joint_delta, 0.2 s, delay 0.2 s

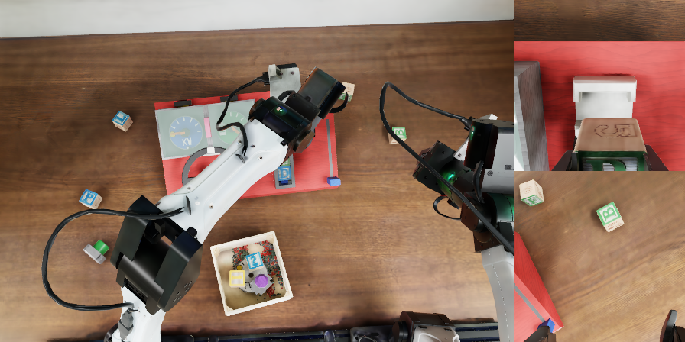R joints -6 62 62 -53 0 28, 288 -285 230, 60 -7 -80, -44 -87 -25, 50. L joints -42 118 105 -49 -26 -40, 426 -35 161, 59 4 -81, 10 -99 2, 29. Camera 34 36 895, 36 -2 -93, -4 -100 1

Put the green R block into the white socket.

R500500500500500500499 L499498508496489497471
